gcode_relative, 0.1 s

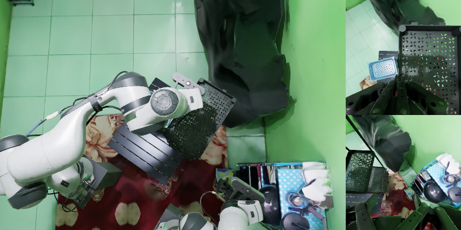R 354 -370 708, 48 -2 -88, -2 -100 1, 89. L 499 -24 798, 27 -3 -96, -2 -100 3, 5. Camera 283 -116 1766, 17 11 -98, 53 -85 0

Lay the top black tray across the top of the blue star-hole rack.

T2 G91 G1 X0.0 Y0.0 Z0.0 A0.0 B0.0 C0.0 S0.0
